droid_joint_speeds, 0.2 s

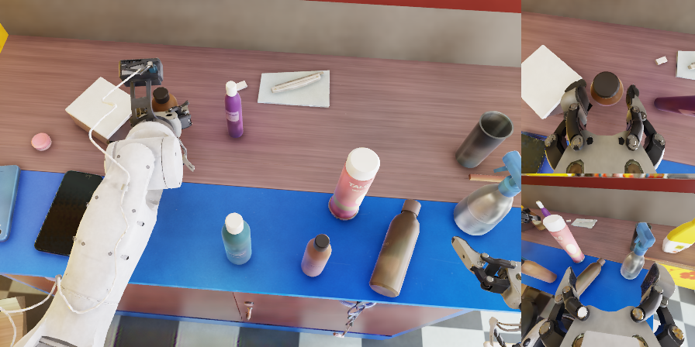R joints -86 -75 121 -126 -48 -26 60, 460 -346 178, 93 27 -26, 27 -96 -1, 120. L joints 39 -90 -74 -63 83 24 -50, 700 201 70, 80 14 -58, 17 -98 1, 66. Camera 222 -26 781, 44 4 -90, 8 -100 0

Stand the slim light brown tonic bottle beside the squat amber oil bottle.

[0.00, 0.00, 0.00, 0.00, 0.00, 0.00, 0.00, 0.00, 0.25, 0.10, 0.13, -0.78, 0.16, 0.08, -0.57, 0.45]
